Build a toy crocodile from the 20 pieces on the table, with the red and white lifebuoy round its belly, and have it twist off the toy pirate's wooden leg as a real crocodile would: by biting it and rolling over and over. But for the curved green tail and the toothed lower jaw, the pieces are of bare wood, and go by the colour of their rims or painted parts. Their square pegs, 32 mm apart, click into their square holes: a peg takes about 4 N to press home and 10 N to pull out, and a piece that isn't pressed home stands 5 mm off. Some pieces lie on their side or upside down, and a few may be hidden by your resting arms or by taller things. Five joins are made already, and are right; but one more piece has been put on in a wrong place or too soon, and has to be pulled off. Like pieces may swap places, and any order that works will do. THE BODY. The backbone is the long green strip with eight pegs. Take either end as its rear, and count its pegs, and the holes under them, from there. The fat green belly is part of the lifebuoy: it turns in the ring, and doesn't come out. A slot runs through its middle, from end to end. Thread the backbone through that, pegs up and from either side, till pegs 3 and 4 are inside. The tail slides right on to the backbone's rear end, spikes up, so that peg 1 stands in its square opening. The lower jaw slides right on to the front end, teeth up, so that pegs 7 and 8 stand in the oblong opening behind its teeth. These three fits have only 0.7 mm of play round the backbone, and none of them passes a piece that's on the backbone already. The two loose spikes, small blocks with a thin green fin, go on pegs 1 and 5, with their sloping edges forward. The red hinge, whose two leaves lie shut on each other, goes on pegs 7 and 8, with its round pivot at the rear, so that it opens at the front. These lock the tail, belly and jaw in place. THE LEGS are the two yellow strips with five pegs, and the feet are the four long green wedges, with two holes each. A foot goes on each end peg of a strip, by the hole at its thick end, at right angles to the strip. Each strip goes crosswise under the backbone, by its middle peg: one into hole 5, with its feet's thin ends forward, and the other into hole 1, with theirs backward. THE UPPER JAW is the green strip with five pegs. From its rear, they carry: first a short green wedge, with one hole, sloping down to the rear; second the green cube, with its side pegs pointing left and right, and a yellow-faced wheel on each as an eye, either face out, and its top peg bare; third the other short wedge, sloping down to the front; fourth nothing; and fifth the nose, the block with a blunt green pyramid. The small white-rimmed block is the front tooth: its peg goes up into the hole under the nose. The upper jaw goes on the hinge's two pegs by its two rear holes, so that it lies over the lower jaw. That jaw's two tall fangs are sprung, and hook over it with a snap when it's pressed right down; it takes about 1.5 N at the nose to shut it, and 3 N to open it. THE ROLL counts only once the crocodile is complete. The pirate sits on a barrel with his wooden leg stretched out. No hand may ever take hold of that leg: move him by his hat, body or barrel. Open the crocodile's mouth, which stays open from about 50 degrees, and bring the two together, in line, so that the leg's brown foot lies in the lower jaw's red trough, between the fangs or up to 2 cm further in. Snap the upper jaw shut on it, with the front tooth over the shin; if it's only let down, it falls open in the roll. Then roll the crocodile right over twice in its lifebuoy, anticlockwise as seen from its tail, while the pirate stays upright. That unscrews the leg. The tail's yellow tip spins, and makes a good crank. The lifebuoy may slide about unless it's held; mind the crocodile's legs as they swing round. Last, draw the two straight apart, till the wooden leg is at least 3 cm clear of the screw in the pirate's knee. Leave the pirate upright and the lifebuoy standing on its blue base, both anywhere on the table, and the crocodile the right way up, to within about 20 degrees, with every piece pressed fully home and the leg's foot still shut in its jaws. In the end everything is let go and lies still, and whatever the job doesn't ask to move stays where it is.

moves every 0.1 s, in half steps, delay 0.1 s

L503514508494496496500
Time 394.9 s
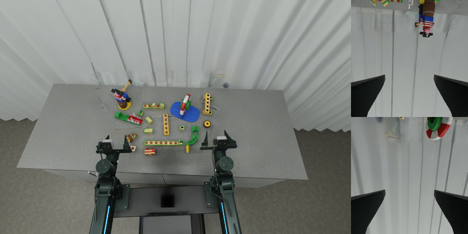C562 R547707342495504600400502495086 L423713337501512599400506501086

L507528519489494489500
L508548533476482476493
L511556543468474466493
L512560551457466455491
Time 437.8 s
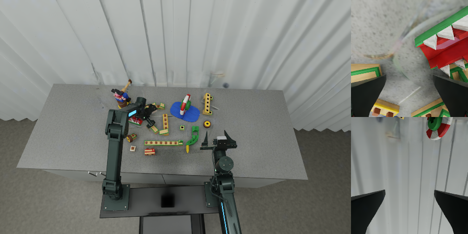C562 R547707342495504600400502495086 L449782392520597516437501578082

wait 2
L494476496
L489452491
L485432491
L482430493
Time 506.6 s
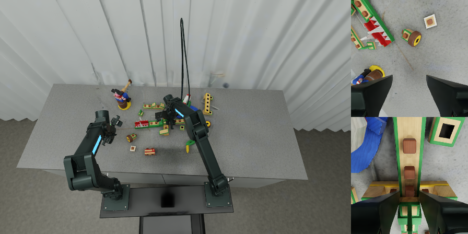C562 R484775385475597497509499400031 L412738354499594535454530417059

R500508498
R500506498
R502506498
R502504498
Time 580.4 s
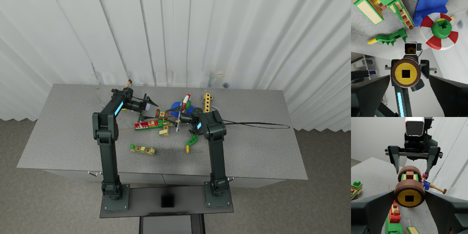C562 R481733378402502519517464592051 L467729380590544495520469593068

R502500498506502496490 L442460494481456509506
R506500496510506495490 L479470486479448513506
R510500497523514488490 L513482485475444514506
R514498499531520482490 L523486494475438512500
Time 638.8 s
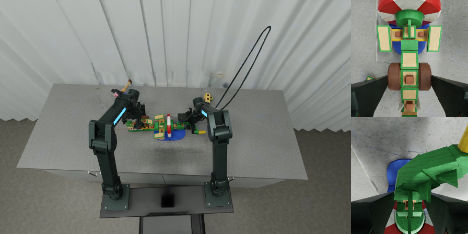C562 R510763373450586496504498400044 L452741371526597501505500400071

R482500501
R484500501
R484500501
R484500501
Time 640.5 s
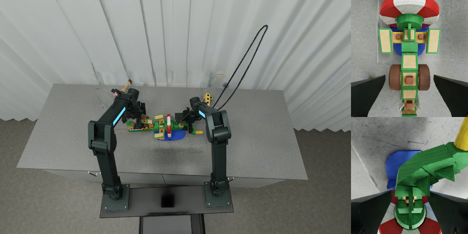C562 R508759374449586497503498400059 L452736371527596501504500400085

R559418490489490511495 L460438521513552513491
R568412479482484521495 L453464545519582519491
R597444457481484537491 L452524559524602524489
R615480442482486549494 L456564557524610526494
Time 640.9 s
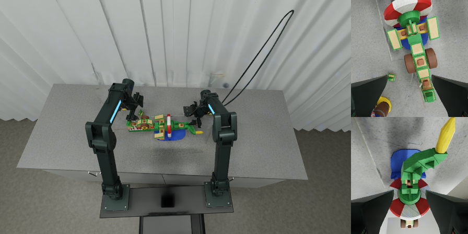C562 R521744374439578490509494401052 L445728379521598504463512408074

R625516435492496558492 L464578558526612526492
R619524440503504562495 L467574562530610522494
R575548455512510555500 L467574564532610522491
R539568465515512545500 L467578566532612522494
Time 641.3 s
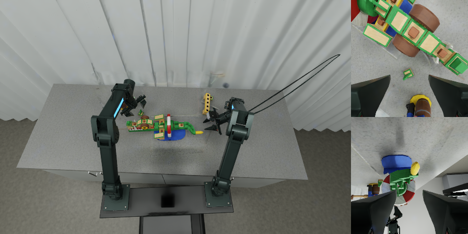C562 R544750364415552492507495400045 L439742389513599510413516454064

R491552481512506525500 L469592562530612524493
R471528492507502511500 L471598562532614524500
R476506500 L478606555529600520500
R488498497 L486608549525588518500
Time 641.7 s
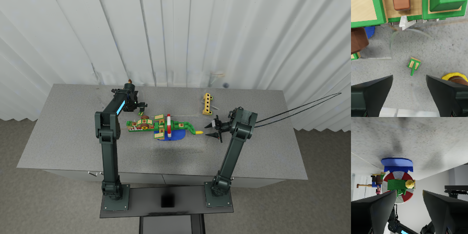C562 R541758362410542497505502400045 L434760399511598519402507521057

R500496496 L498584534517554509500
R500496494 L504558522510526505500
R500496494 L505526514506508500500
R500496494 L503512510
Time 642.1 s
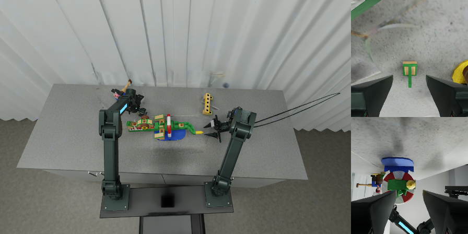C562 R541758362410542497504502400045 L433772402511597523410500543057

R500496494 L504504506
R500498496 L502504504
L502504502
L502506502
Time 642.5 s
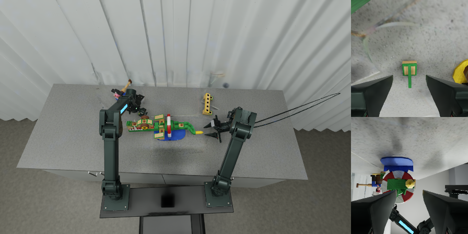C562 R541757362409542497504501400045 L433772403511597524410499543057

L502506502
L502504500
hold
hold
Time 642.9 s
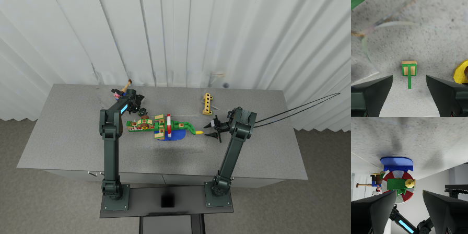C562 R541757362409542497504501400045 L433773403511597524410500543057

hold
L502510504
L504522506
L504530506
L506528506
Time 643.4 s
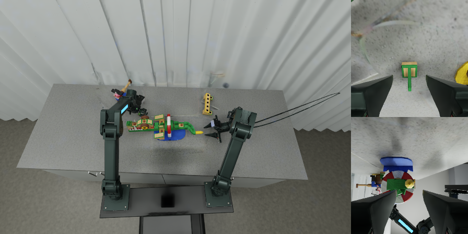C562 R541757361409542496504501400045 L433775404511597523410500543057

L503520508
L503514508
L502514506
L502514506
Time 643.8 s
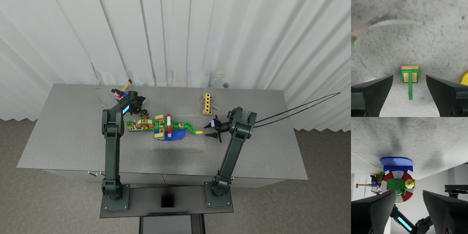C562 R541757361409542496504501400045 L434779405511597524410500544057

L502516506
L502510504
L502506504
L502504504
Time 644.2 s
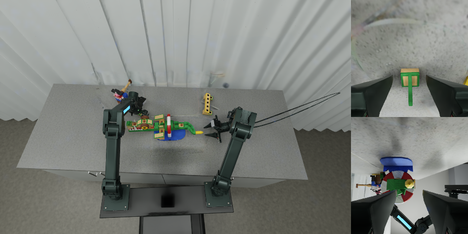C562 R541757361409542496504501400045 L434782405511597524410500544057

L502504502500500500460
L500502500500500500460
L500502502500498500471
L500500502500498500485
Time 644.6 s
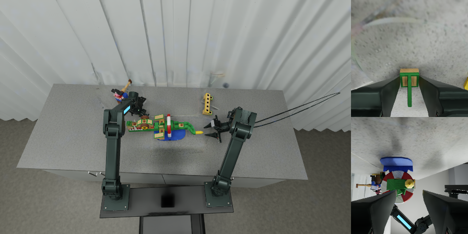C562 R541757361409542496504501400045 L434782405511597524410500544031

L500500502500498500485
L500500500500500500485
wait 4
L500492498
L500484498
L506440494498506500490
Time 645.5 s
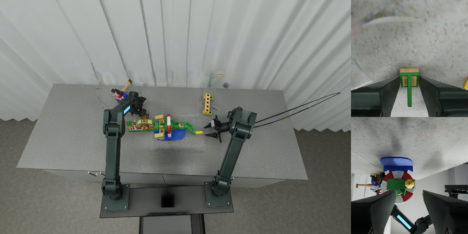C562 R541757361409542496504501400045 L434782405511597524410500544031

L513398493498510500490
L527364488500520500490
L537356483500530500490
L554366468498536500490
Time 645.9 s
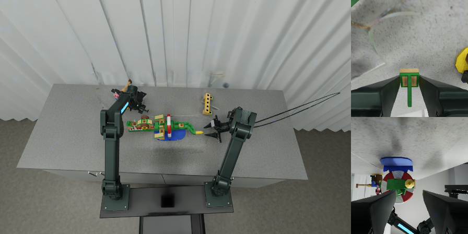C562 R541757361409542496504501400045 L438760405513596523415499553031

L565376461496540500490
L584390450496544500490
L598400445496546500490
L609416440496548500490
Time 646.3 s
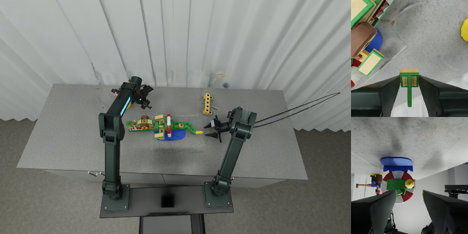C562 R541757361409542496504501400045 L453738398519597518431500572031

L615428436498548500490
L619440434498548500490
L621446435498548500490
L625462433498546498490
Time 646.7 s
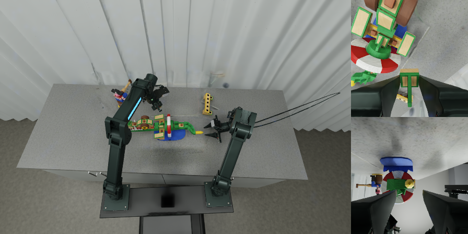C562 R541757361409542496504501400045 L473727389523596513453499588031

L625482431496544500490
L615528438496540500490
L602564445496538500490
L573600465498532500490
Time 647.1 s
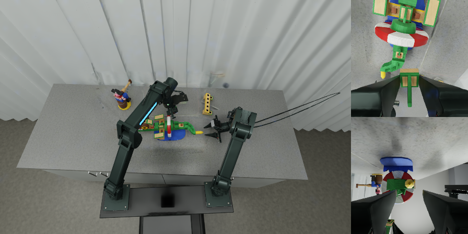C562 R541757361409542496504501400045 L498729376526596504481501598031

L554616478500528498490
L531602492502520496490
L520582499504514496490
L512548503504508496490
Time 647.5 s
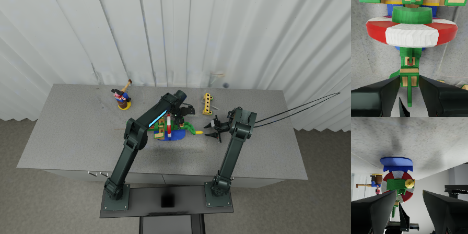C562 R541757361409542496504501400045 L505749373526597500494501600031

L506530502
L504512500
L502506500
L500502498
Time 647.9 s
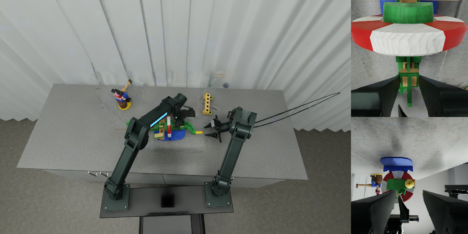C562 R541757361409542496504501400045 L506752373527596501495500600031

hold
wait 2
L498504496
L496510496496500500490
L496510498
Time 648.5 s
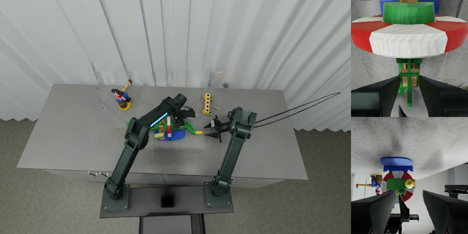C562 R541757361409542496504501400045 L506753373527596500496501600031

L498510500
L498508500
L500508500
L500506498
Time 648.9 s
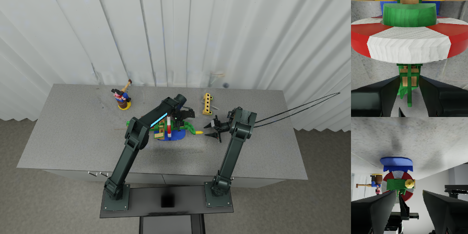C562 R541757361409542496504501400045 L505755373527596500496501600031

L498506498
L498506500
L500506500
L500508500
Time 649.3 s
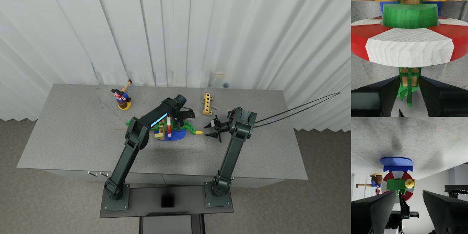C562 R541757361409542496504501400045 L505755373527596500496501600031

L500510500
L500510500
L500506498
hold
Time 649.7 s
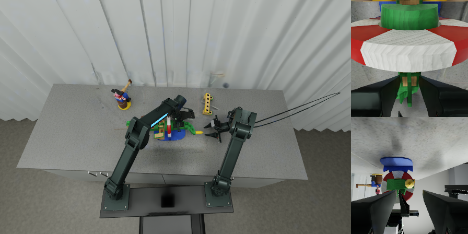C562 R541757361409542496504501400045 L505757373527596500496501600031

hold
hold
L498506496
L496510494498500502490
L492516493496500504490
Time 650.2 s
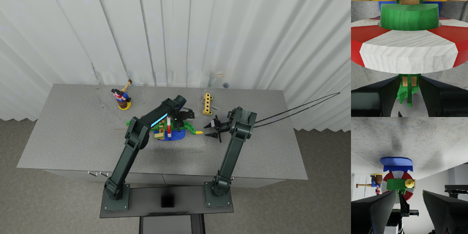C562 R541757361409542496504501400045 L505757373527596500496501600031

L491522491496500506490
L491522491496500506490
L489524489493500508490
L487526487493500508490
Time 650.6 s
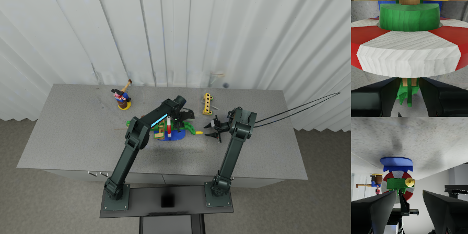C562 R541757361409542496504501400045 L505758373527596500496501600031

L485530487493500510490
L483532485493500510490
L479534482491500511490
L481534485493498512490
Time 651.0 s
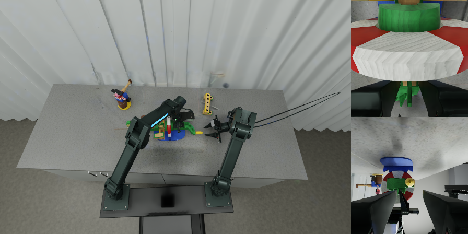C562 R541757361409542496504501400045 L505758373527596499496502600030

L481532485493498512490
L481532485493500512490
L481532485493500512490
L481532485493500512490
L481532485493500512490
L481532485493498512490
L481532485493500512490
L492514493496500504490
L504494500500500498490
L504496500500500498514
L502500498500500500510
L502500498500500500507
hold
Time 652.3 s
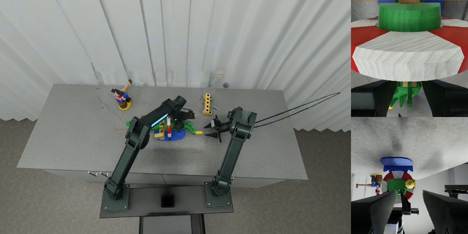C562 R541757361409542496504501400045 L506759373528596499496502600040

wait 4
L496490500
L494482500
L486456499498496500500
L480434501498492500500
L476414504494460504500
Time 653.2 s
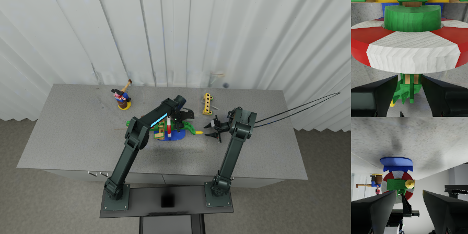C562 R541757361409542496504501400045 L504755372527596498496503600040

L474406502489428509500
L470412500487406513500
L468420498485398515500
L460430497485394517504
